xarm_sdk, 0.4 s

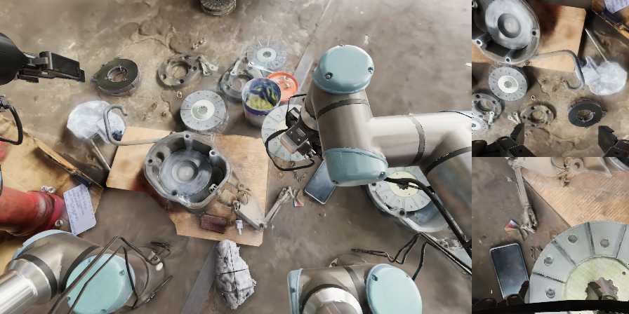R 346 -154 177, 9 -7 -99, 76 65 2, 67. L 377 364 397, 48 0 -88, -2 100 -1, 88. Camera 78 5 744, 37 4 -93, 3 -100 -3
right.set_servo_cartesian([345.9, -154.2, 177.1, 178.7, 6.4, 130.3])
right.set_gripper_position(652)
left.set_servo_cartesian([376.9, 364.0, 396.6, -179.4, 28.7, -178.7])
left.set_gripper_position(850)

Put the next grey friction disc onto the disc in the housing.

right.set_servo_cartesian([294.1, -324.2, 152.1, 179.3, 8.8, 129.7])
right.set_gripper_position(263)
